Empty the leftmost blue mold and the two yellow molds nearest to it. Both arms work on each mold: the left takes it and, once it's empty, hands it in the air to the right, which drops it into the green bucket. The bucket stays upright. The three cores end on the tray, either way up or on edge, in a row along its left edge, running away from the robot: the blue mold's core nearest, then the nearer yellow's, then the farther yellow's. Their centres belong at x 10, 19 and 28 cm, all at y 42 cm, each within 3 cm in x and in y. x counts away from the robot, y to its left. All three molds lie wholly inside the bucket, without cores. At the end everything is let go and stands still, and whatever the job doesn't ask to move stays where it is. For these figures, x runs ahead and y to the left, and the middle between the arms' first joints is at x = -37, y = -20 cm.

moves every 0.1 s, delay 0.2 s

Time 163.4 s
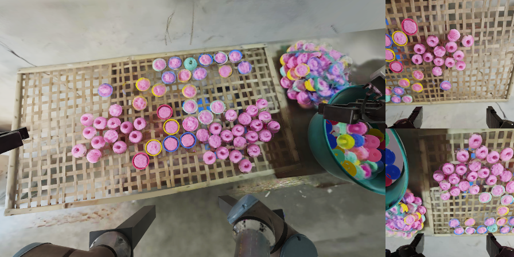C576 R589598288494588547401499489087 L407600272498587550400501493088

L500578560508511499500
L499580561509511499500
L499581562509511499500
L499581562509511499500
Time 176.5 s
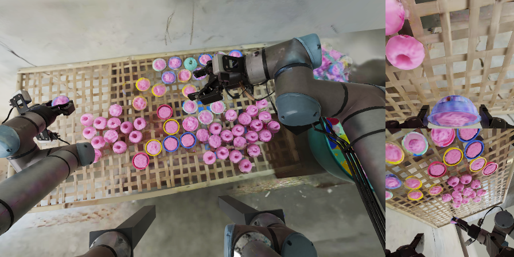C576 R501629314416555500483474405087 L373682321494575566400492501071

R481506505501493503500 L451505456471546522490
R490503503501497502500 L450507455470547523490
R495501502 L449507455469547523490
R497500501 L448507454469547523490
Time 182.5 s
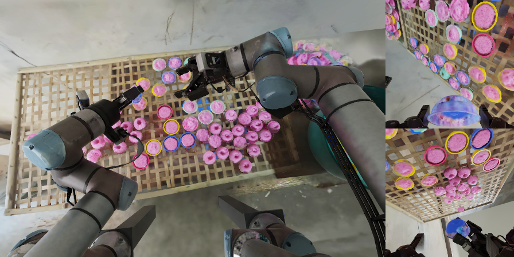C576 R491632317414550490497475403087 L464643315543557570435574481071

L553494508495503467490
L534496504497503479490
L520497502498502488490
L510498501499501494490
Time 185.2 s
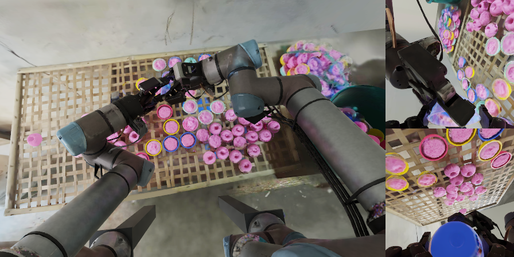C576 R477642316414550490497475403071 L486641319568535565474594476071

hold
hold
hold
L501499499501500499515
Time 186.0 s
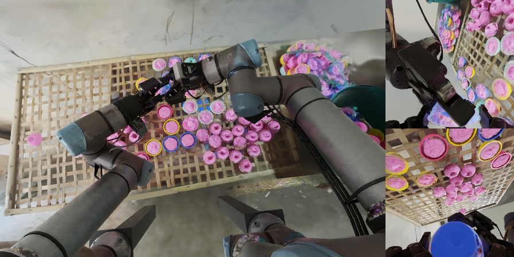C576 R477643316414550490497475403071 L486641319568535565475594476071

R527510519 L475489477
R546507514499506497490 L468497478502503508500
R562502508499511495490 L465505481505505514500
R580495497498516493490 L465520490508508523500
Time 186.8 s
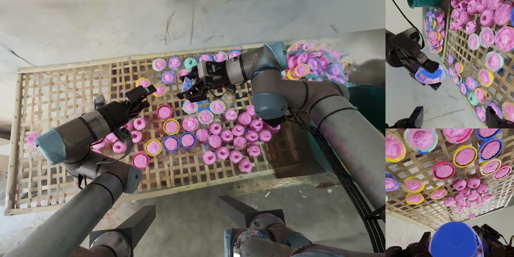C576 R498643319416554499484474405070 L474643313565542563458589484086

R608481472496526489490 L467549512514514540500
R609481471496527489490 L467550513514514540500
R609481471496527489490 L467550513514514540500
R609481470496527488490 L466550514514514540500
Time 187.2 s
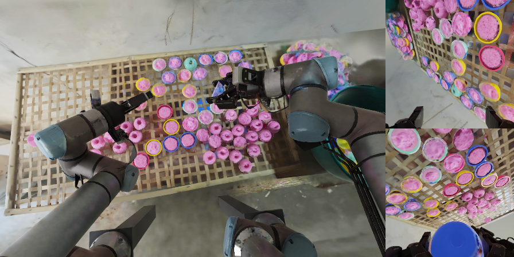C576 R523638313423562515462474411070 L466654315556554562431572500086

R609481470496526488490 L466550514514514540500
R610482471497526489490 L467550513514513540500
R610483472497525489490 L468549512514513540500
R610485474497524489490 L472544511513512536500
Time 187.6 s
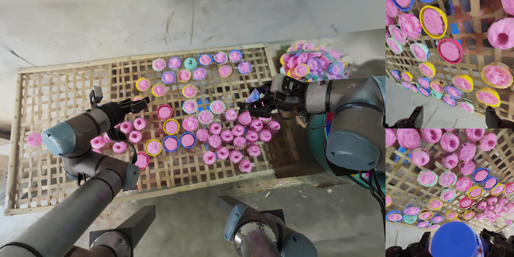C576 R550633306434570529441476423070 L458666319544563564412545516086

R611487476497524490490 L474539510511511532500
R611488478497523490490 L480530508508509525500
R612489480497522490490 L485523506506507518500
R613492482497521491490 L491515504504504512500
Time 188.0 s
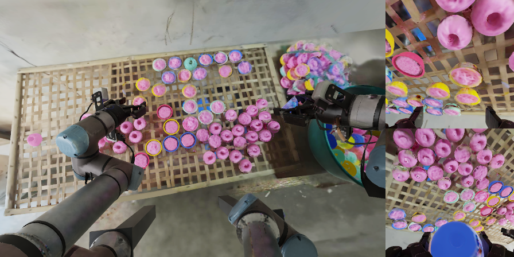C576 R577630300448576539424480438070 L451676322530567567405514529086

R613493483497520491490 L495509502502502507500
R614496485497519492490 L498505501501501504500
R615498487497519492490 L500503500
R616500490498518492490 L500501500
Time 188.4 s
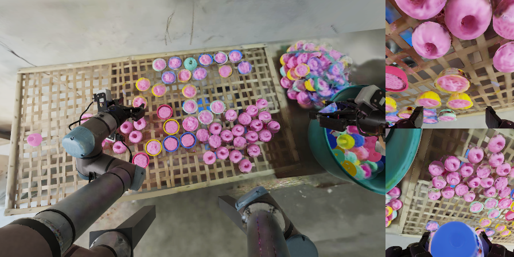C576 R604628296462580546413485453070 L448681323525568569406501533086

R616502492498517492490
R616504493498516493490
R616505494498516493490
R617506495498515493490
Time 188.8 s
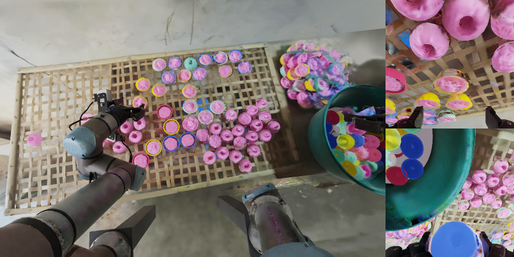C576 R631628293474583549406490466070 L448681323524568569406500533086

R617506495498515493490
R610506495498514494490
R603506496498513494490
R582505496498511495490
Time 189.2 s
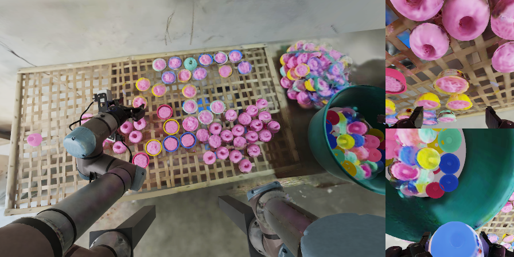C576 R659629292485585550402495479070 L448681323524568569406500533086

R564504497499508496490
R542503498499506498490
R525502499500503499490
R514501499
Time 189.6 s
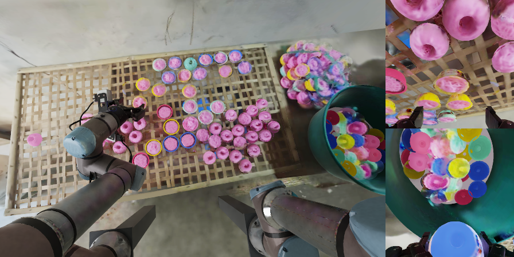C576 R680630291493587550401499488070 L448681323524568569406500534086

R507500500
R504500500
hold
hold
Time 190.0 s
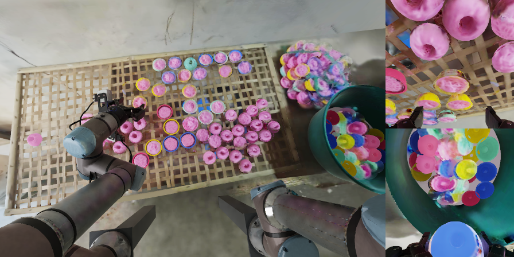C576 R684631291495587550400500490070 L448681323524568569406500534086

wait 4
R500507499 L501507503
R500514498 L503514505
R501528497 L505527510
R502540495 L507537514
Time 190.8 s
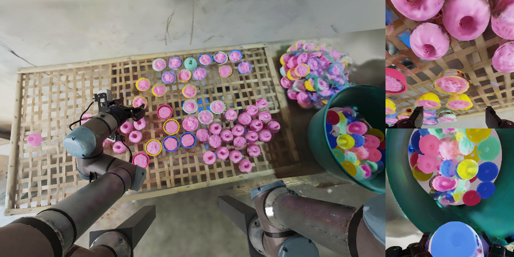C576 R685631291495587550400500490070 L448681323524568569406500533086

R503549495 L508542516
R504555494 L508544516
R503550494 L507537513
R503545495 L506530510
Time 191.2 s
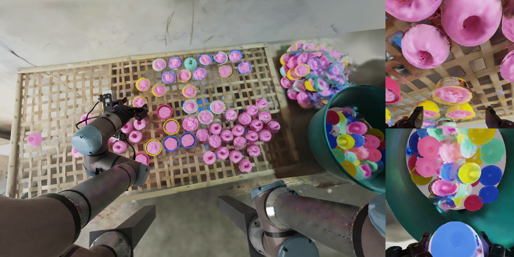C576 R686639290495587550400500490070 L449689326524568569406500533086

R501532496500500500515 L504520507500500500460
R500521498500500500515 L503512504500500500460
R500512499500500500515 L502506503500500500460
R499506500500500500515 L502503501
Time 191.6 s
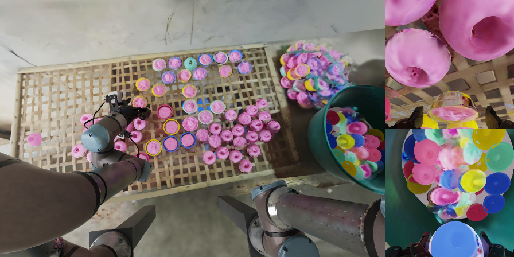C576 R687649289495587550400500490070 L450697329524568569406500533086

R499503500500500500514 L501502501500500500460
R499502500 L501501500500500500460
L501501499500500500460
L500501499500500500460
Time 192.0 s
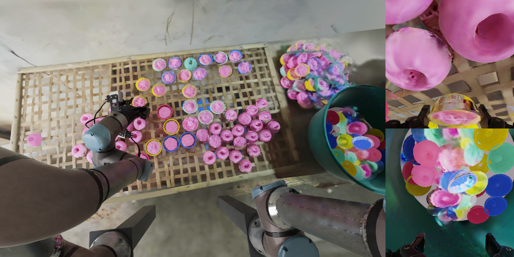C576 R687651289495586550400500490085 L451697329524568569406500533070

hold
hold
hold
hold
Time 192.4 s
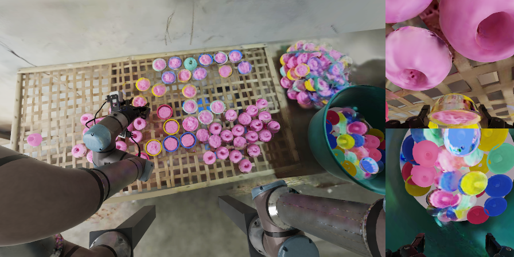C576 R687652289495587550400500490085 L451697329524568569406500533070

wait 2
R495495501 L499494498
R491491502 L499487498
R477478505 L496467497
R464466508 L493449496499501500490
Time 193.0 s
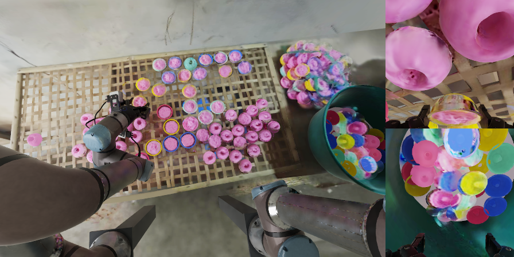C576 R686652289495587550400500490085 L451697329524568569406500533070

R448453512 L480444493497504503490
R436444514 L466444491495507506490
R424443514500498501500 L443459487491513511490
R416445513500496501500 L424474484488518516490
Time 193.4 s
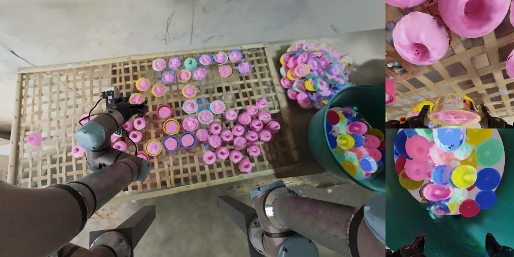C576 R679644291495586550400500490085 L449688329525569568406500534070

R408455510500493503500 L408488482485523519490
R402464508501491504500 L397497480483525522490
R395476505501488505500 L390502479481527523490
R390484503502485506500 L387505478481528523490
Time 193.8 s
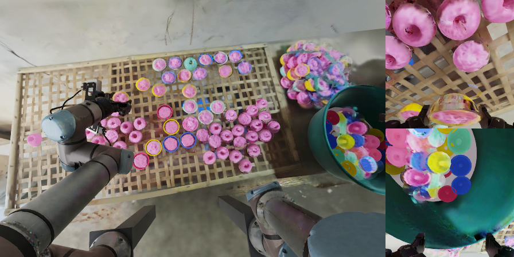C576 R660631294493586550401499487085 L433681326524578558412492547070

R386491501502483507500 L385506478480528523490
R385495500502482508500 L385506477480529523490
R384497500503481508500 L384506477480529524490
R384499501503480509500 L384507477480529524490
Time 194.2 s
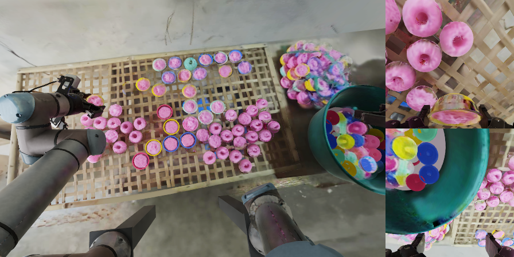C576 R634627296483585550403494476085 L406683322518590540427485567070

R384500504503479509500 L383508477480529524490
R384501505503478510500 L383508477480529524490
R384502508503476510500 L383508477480528524490
R384503510503475511500 L383508477479528524490
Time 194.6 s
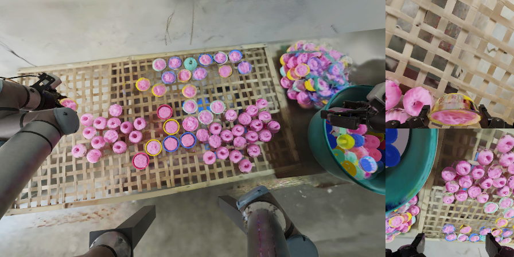C576 R606626297469582548409488460085 L378685317506597522449484585070

R384504513503474511500 L387509479480527525490
R385506515503473512500 L391509480480526526490
R385507517503471512500 L406511483482521530490
R386508519504470513500 L421514485484516533490
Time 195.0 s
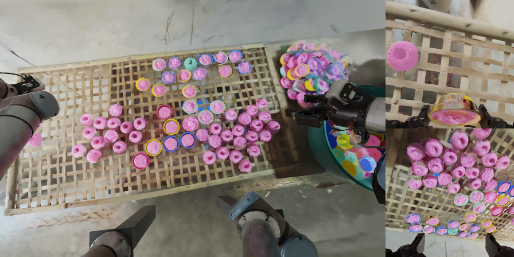C576 R578627300452577541420482442085 L350687313489599506473491596070

R386508521504469513500 L440515489488510536490
R386508522504469514500 L456515492491506538490
R386508523504469514500 L471512495493503539490
R386508523504469514500 L480507496495502538490
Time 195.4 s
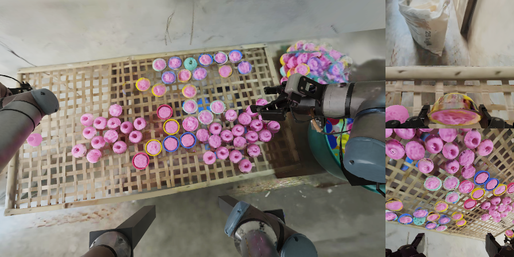C576 R551629305435570530439476424085 L330690309463593497489499599070

R386509523504469514500 L487502497496501537490
R386509523504469514500 L492498498496500536490
R393509522504470513500 L494495498496500536490
R400508521504472512500 L496492499497500535490
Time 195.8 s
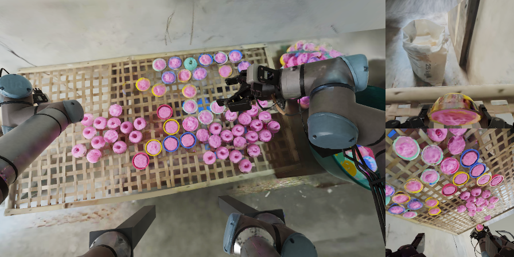C576 R527630310423562515461473412085 L324693309438578494491501600070

R420507517503478509500 L497486499497500533490
R438505513502483507500 L498481499497501531490
R459504508502489505500 L499481499498501525490
R476502505501493503500 L499482500498501520490
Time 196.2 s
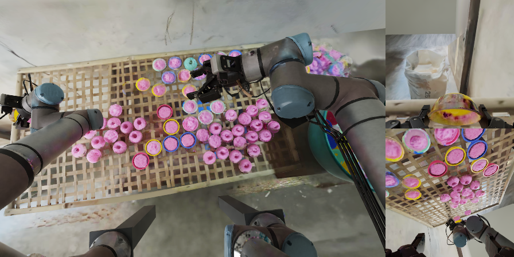C576 R500632316415553496488474404085 L322691308416554492490501600070

R487501502501496502500 L500487500499500513490
R494500501 L500492500499500507490
R497500501 L500496499499500504490
L500498499
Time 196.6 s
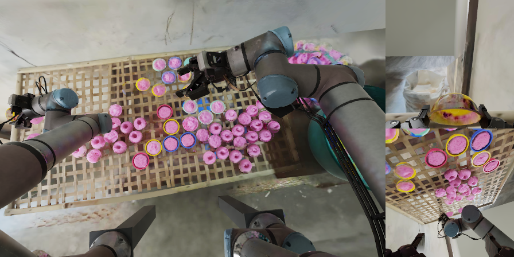C576 R492633317414550490496474403085 L322687308408538491491500600070

hold
hold
hold
hold
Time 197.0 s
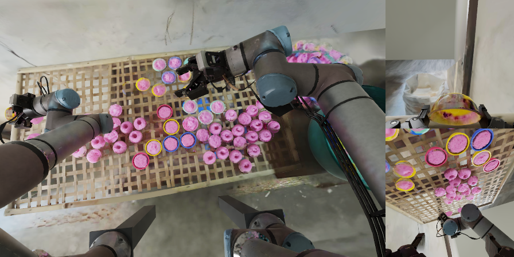C576 R491633318414550489497475403085 L322686309407536491491500600070

hold
L503493500502500499490
L505486501505499498490
L513468502511498496490
L520453503517497494490
L540447504528494489490
L557445505538492485490
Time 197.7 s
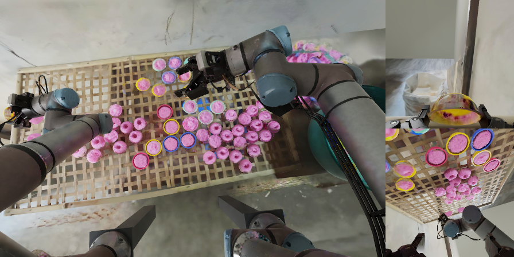C576 R491633318414550489497475403085 L323683308407537492490497599070

L577451506547488479490
L592456507554486475490
L601462507558483471490
L607465507559482468490
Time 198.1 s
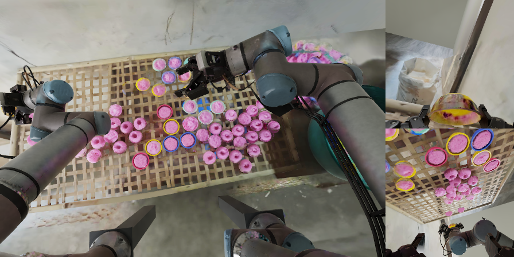C576 R491633318414550490497475403085 L336671310413549499483471594070

L609468507559480464490
L610470508557479461490
L610471508555478456490
L610472509554477453490
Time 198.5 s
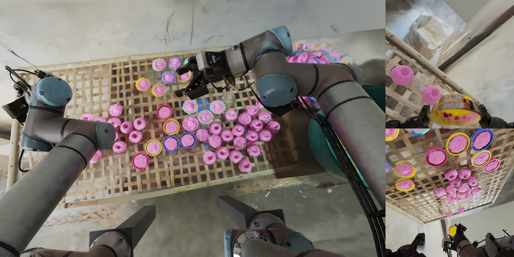C576 R492633318414550490497475403085 L361662311427566516459438567070

L610473508550477449490
L610474509547477446490
L611475508542477442490
L612475508538478440490
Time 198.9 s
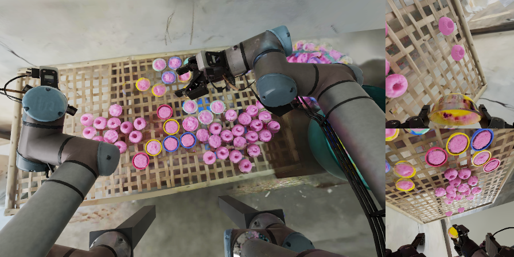C576 R492633318414550490497475403085 L387656313450578538425439527070

L614476508532479436490
L616477508528481433490
L617478508522483431490
L618478507517486430490
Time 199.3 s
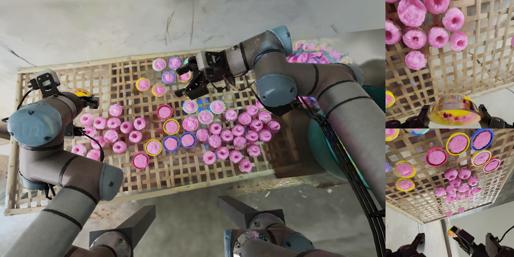C576 R492633318414550490497475403085 L414651315480579558402479495069

L618480506510489429490
L618482505505492429490
L617483505499496429490
L616484504494500430490
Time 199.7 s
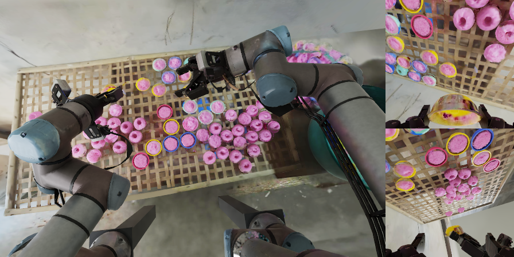C576 R492633318414550490497475403085 L442646317517570570409538484069

L605486503492502437490
L594487503492504444490
L573490502493504457490
L555493501495503467490
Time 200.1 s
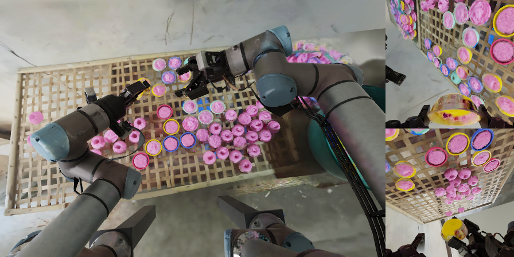C576 R492633318414550490497475403085 L469643319551552569445581480069

L535495500497502479490
L520497500498501488490
L511497500499501493490
L505498500500501497490
